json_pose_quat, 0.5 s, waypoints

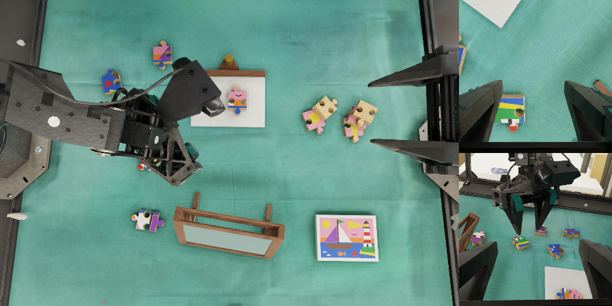R -3 -177 269, -2 100 -5, 99 3 16, 65. L -3 100 108, 16 -22 -96, -80 -61 1, 48. Camera -133 8 664, 19 1 -98, 1 -100 0
{"right": {"position": [-0.003, -0.177, 0.269], "rotation": [0.452, -0.463, -0.556, -0.522], "gripper": 0.065}, "left": {"position": [-0.003, 0.100, 0.108], "rotation": [0.064, 0.888, -0.439, 0.122], "gripper": 0.048}}

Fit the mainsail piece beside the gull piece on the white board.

{"left": {"position": [-0.110, 0.158, 0.063], "rotation": [0.133, 0.705, -0.686, 0.121]}}
